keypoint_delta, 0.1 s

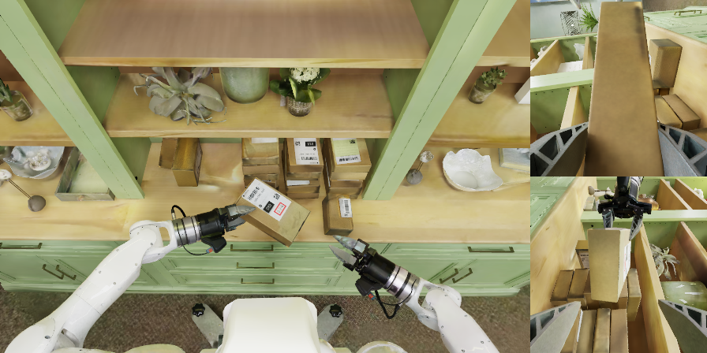R 193 879 351, -82 -1 58, 0 -100 0, 73. L -52 872 440, 92 15 36, -18 98 7, 48. Camera 1085, -1 84 54, 100 1 0

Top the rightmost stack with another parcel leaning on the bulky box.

R501501500499505500499496500 L520508500514443490495528497
